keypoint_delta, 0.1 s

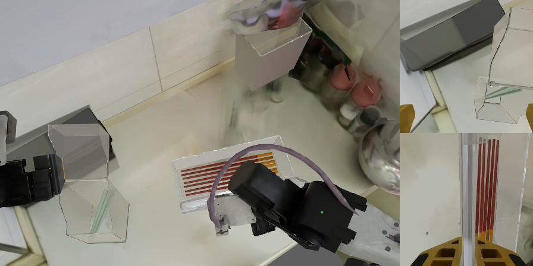R 94 664 167, -26 90 36, -20 -41 89, 5. L -288 505 163, -8 89 45, 99 1 15, 94. Camera 806, 0 91 43, 100 0 0

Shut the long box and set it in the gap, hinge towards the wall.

R501499503498498503500502494 L500500500
